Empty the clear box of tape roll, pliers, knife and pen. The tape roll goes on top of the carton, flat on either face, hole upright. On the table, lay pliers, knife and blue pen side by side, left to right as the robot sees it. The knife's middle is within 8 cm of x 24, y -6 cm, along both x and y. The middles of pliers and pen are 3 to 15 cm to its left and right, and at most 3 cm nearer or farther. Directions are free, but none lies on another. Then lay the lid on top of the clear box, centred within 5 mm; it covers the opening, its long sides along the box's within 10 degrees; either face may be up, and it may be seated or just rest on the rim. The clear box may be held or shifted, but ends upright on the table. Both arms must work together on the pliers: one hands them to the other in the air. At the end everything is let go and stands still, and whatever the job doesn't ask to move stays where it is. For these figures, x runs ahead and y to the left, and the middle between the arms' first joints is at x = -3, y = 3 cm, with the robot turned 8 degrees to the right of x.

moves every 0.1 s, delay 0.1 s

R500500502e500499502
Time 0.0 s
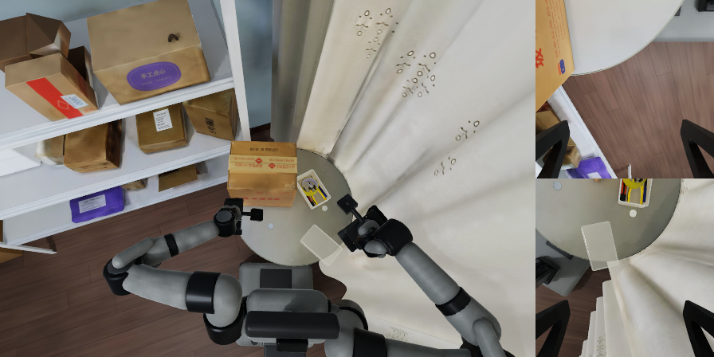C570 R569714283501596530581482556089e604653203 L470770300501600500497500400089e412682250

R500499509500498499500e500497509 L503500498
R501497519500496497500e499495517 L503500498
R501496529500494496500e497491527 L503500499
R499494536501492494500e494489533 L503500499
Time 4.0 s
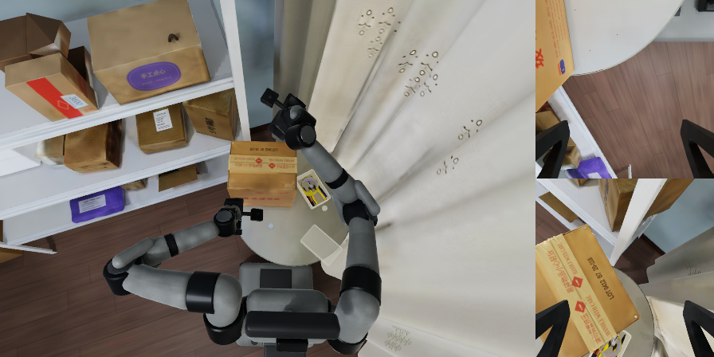C570 R512704374458579545557484581089e566697287 L470770300501600500497500400089e412682250

R542544517490517519500e493552493
R541546511491517516500e493546491
R539545506491515513500e493539490
R532540502492512511500e493531491
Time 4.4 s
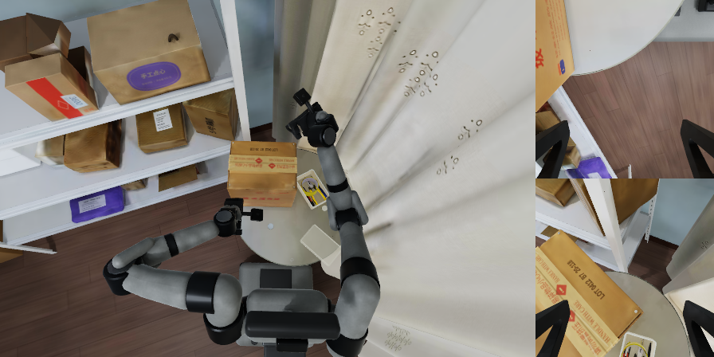C570 R530720380452574547576508565089e564715285 L470770300501600500497500400089e412682250

R524531499494509508500e495522492
R513519498496505505500e497514495
R504506499499502503500e498506498
hold
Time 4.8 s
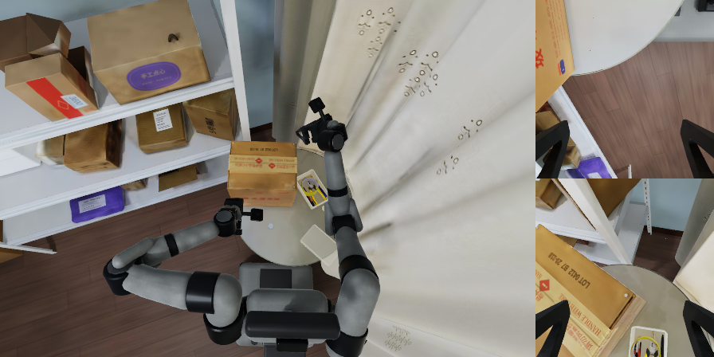C570 R539732380451573547581519555089e562724282 L470770300501600500497500400089e412682250

R499497500
R500497500
R500498500
hold
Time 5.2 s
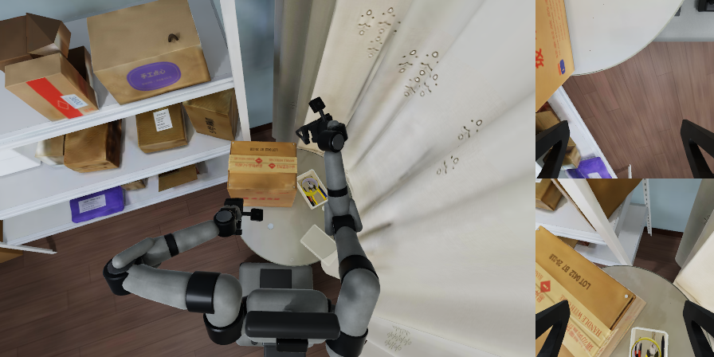C570 R538731380450572548581519555089e562724282 L470770300501600500497500400089e412682250

hold
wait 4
R509520490499501497500
R517540481498501494500
R524559474495501492500
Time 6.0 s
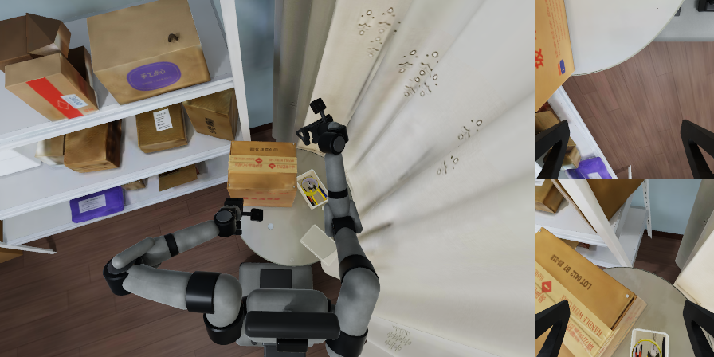C570 R540733378451572549582518555089e563727280 L470770300501600500497500400089e412682250

R525562473494501491500
R523556474496501491494e522527473
R521554475497500491494e519526472
R522554474497500491495
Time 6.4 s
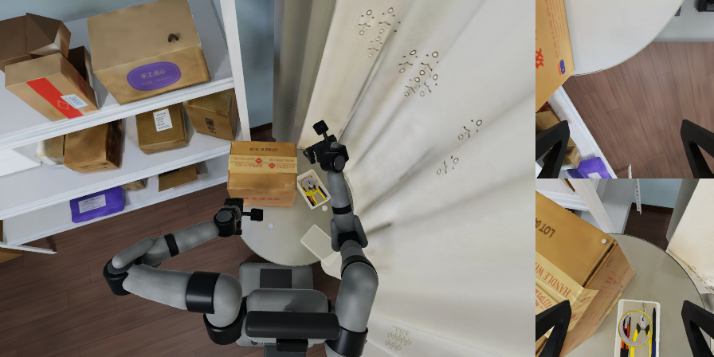C570 R548755368460579546584513552085e570739270 L470770300501600500497500400089e412682250

R522557474496500491500
R517557474497502492500
R514557475497503493500
R508553477498505495500
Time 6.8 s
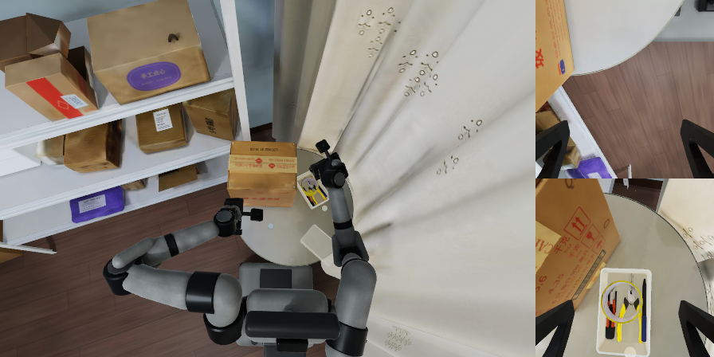C570 R556776358470585543587506549082e571749258 L470770300501600500497500400089e412682250

R502549480499507496500
R497544483501509497500
R494544484502511497500
R495527490501506499500
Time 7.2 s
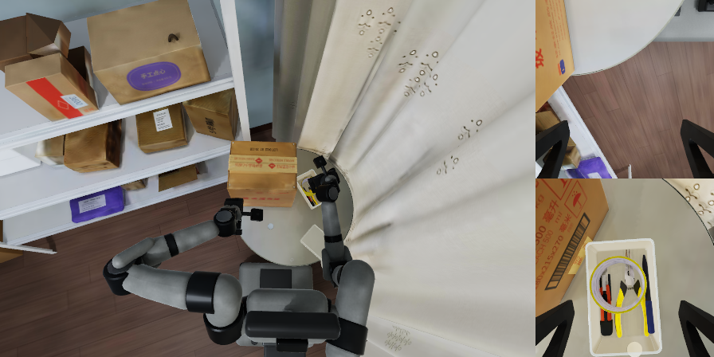C570 R557795350480587546592501539082e563758248 L470770300501600500497500400089e412682250

R496510496
R500497503
R500498502
hold
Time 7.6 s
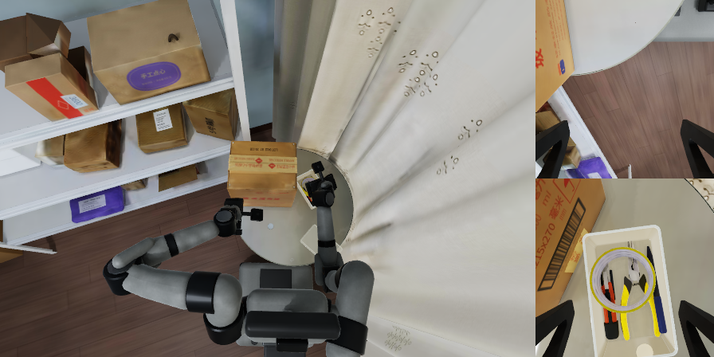C570 R556800348482587546594501535082e557761245 L470770300501600500497500400089e412682250

hold
hold
hold
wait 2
R503508510500500500460
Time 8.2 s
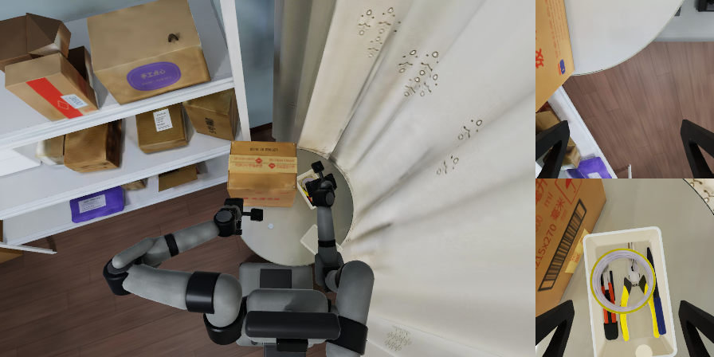C570 R556800349482587547593500536082e557760245 L470770300501600500497500400089e412682250

R507516520500500499460
R510520525500502500460
R506518526500501501474
R503516517500500501490
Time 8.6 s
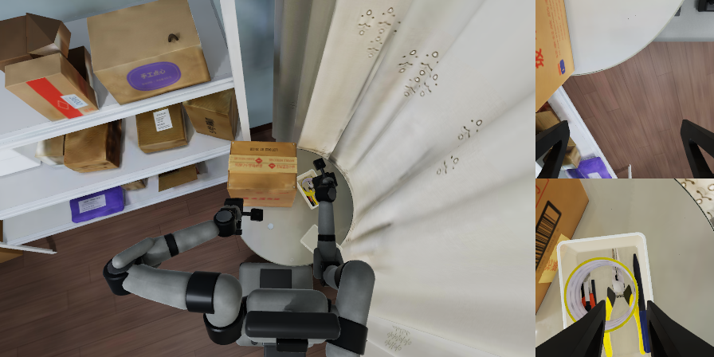C570 R560806355483587546594499535028e555759250 L470770300501600500497500400089e412682250

R499516507
R497517501
R498520498
R498519498
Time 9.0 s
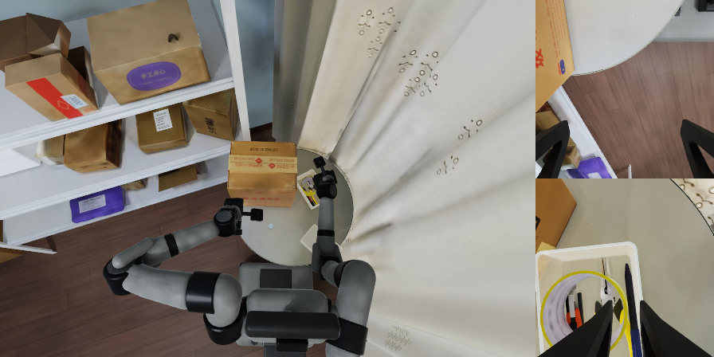C570 R561812359483587547593499536021e553757254 L470770300501600500497500400089e412682250

R498519498
R498518498
R498517498
R498513499
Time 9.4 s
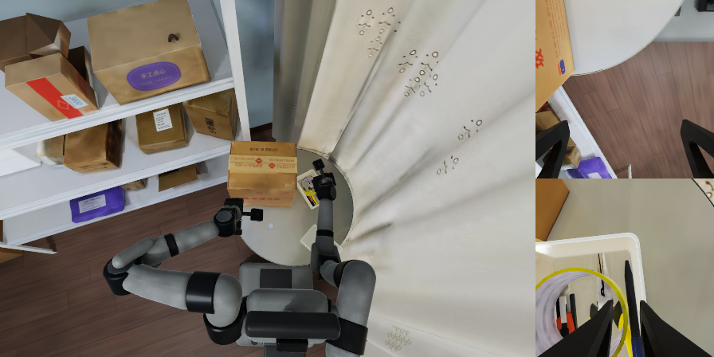C570 R561818359483587546593499536021e552757254 L470770300501600500497500400089e412682250

R498510499
R499505500500501500479
R500502501500501500479
R500501501500501500491
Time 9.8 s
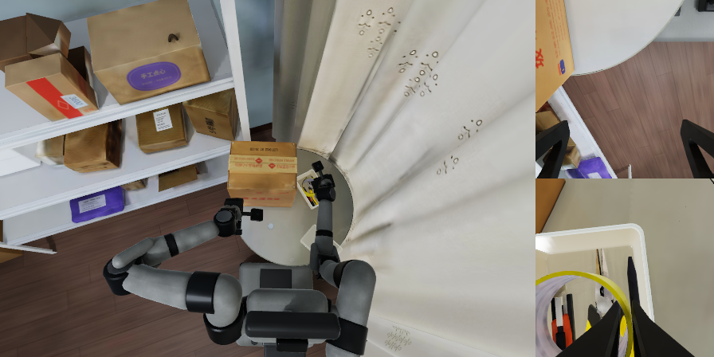C570 R561821358483587546593499536009e552757254 L470770300501600500497500400089e412682250

R500501500500501500492
R499500500501501500492
hold
hold
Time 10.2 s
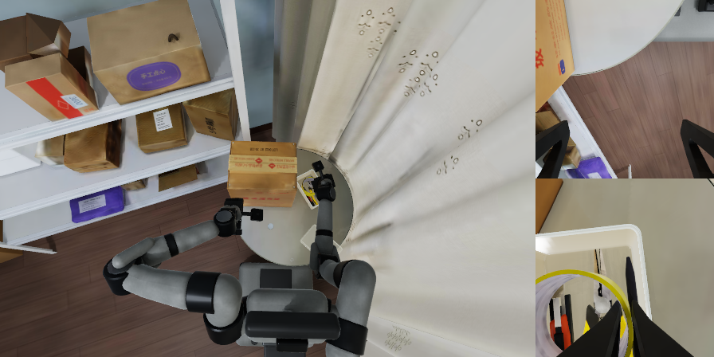C570 R562822359484587546593499536008e552756255 L470770300501600500497500400089e412682250

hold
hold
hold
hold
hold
